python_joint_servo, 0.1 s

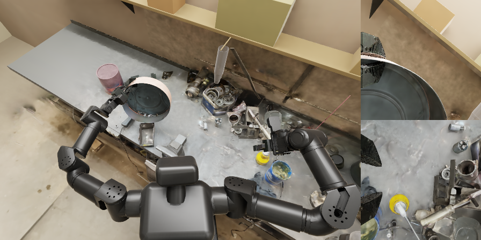R joints -55 -121 40 -121 -141 71 -29, 279 -450 289, 31 0 -95, 0 -100 0, 46. L joints -71 59 -68 -79 28 -13 -10, 715 237 392, 82 -57 -1, -37 -52 -77, 6. Camera -146 -30 1287, 53 0 -85, -3 -100 -3
right.servo_j([-0.953, -2.106, 0.698, -2.104, -2.469, 1.241, -0.498])
right.gripper.move(0.046)
left.servo_j([-1.236, 1.033, -1.188, -1.381, 0.489, -0.229, -0.177])
left.gripper.move(0.006)

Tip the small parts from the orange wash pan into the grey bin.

right.gripper.move(0.047)
left.servo_j([-1.132, 1.115, -1.190, -1.378, 0.419, -0.441, -0.028])
left.gripper.move(0.000)
